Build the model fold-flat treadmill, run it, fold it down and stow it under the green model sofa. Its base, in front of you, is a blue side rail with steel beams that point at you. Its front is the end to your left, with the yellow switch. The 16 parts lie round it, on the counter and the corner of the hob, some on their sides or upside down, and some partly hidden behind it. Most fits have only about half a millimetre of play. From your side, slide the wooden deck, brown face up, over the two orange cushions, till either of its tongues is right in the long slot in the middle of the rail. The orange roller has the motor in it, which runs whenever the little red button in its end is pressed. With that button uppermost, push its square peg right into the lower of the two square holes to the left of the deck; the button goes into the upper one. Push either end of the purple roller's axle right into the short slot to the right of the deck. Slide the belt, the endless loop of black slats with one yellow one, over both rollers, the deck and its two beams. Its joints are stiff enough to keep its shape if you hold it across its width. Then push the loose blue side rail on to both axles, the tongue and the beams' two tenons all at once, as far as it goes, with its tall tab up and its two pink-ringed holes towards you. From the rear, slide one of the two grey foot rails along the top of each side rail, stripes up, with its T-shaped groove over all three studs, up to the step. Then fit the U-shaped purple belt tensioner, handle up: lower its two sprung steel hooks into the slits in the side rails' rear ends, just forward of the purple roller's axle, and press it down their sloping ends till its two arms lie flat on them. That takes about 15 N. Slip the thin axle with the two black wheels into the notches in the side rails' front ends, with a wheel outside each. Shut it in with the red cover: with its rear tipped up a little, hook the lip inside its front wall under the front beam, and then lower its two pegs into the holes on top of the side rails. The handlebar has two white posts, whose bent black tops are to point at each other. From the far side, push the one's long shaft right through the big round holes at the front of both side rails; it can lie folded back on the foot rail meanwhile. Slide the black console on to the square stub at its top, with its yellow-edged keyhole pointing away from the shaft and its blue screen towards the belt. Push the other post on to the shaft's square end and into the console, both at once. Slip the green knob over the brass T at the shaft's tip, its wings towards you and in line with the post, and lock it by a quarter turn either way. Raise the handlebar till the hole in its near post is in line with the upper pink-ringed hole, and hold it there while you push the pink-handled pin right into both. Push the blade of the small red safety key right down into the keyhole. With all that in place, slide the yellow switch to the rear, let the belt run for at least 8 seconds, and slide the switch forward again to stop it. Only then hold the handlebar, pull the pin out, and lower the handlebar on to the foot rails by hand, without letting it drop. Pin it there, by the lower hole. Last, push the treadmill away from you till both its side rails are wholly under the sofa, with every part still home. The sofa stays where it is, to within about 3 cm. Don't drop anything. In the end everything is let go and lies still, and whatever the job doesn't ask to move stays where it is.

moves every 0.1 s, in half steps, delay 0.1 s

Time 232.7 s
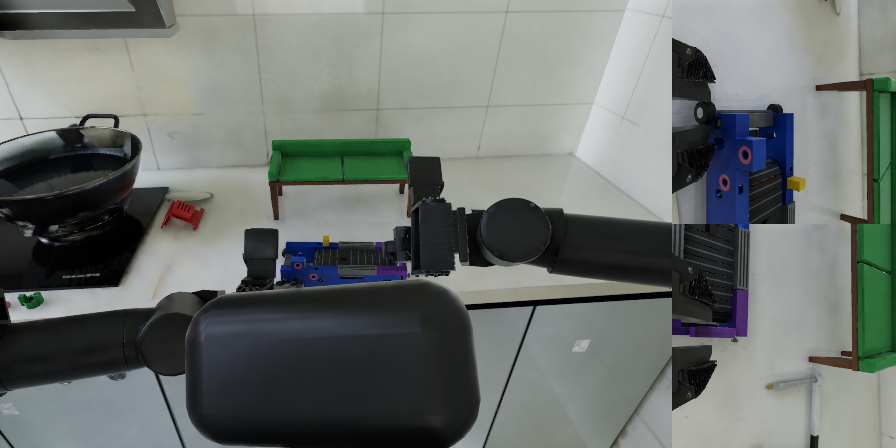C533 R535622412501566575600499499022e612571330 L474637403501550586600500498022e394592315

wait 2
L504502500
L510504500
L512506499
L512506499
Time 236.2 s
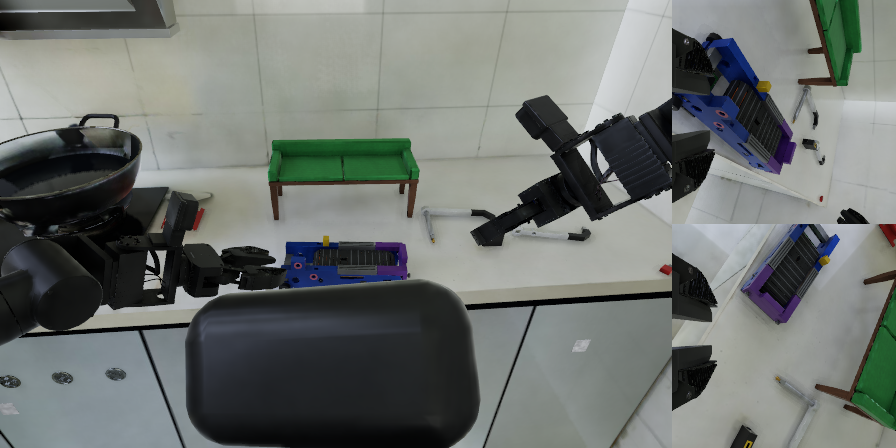C533 R563601397463578551582500558022e628564307 L475622401582535546551494414033e382586299

L493504522506534496500
L495506522506534496500
L497510518504534496500
L499512518504534496500
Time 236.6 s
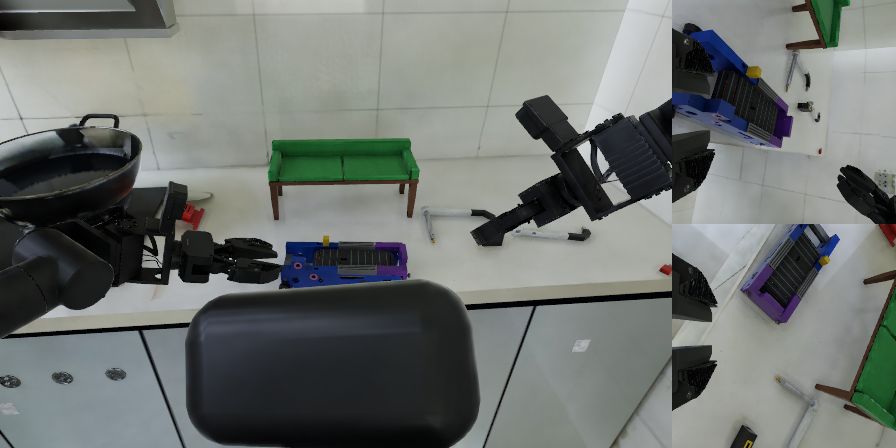C533 R563601397463578551582500558022e628564307 L474622404592530524526497404033e389588309

L501516516504536496500
L501516516504534496500
Re500488494 L501512514502518496500
Re500488494 L502510510500506498500
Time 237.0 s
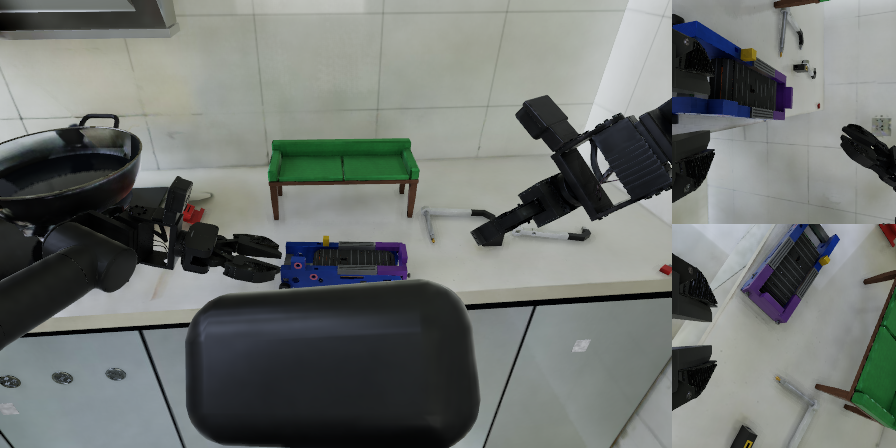C533 R563601397463577551582500558022e628563307 L475624406596527504504499400033e399592320

L502510504500506498500
L504510504502506498500
L504512504502506500500
L504512504500506500500
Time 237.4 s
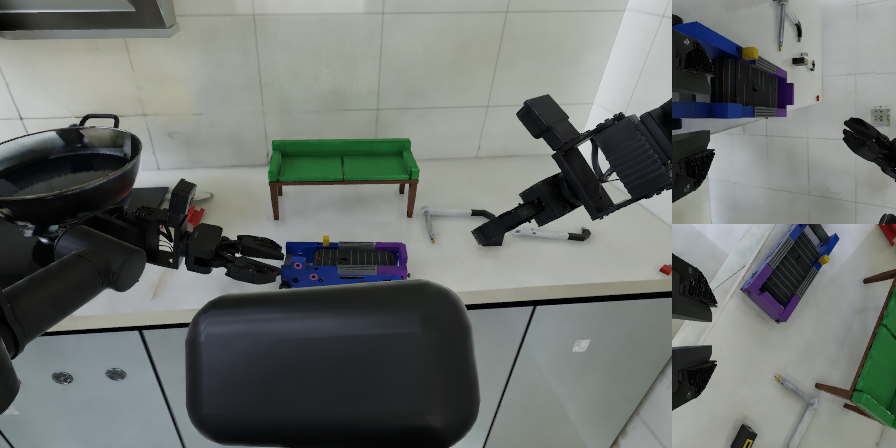C533 R563601397464578552582500558022e628562306 L475626406596527499499500400033e403594323

L502506504
hold
hold
hold
